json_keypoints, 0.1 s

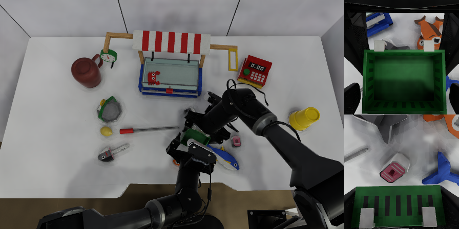R 285 -81 68, -16 37 -91, -42 -86 -28, 78. L 254 -67 67, 76 -17 -62, -42 -87 -27, 97. Camera 127 2 757, 31 -1 -95, -2 -100 0
{"right": {"points": [304.5, -126.3, 177.9, 306.1, -39.2, 81.9, 264.6, -123.7, 54.6]}, "left": {"points": [161.8, -45.8, 141.7, 229.2, -117.7, 51.6, 278.0, -15.9, 83.1]}}

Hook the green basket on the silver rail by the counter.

{"right": {"points": [304.4, -126.2, 177.8, 304.6, -41.8, 80.9, 265.8, -121.0, 55.4]}, "left": {"points": [161.8, -46.6, 142.6, 230.3, -116.3, 53.2, 277.0, -19.0, 83.4]}}
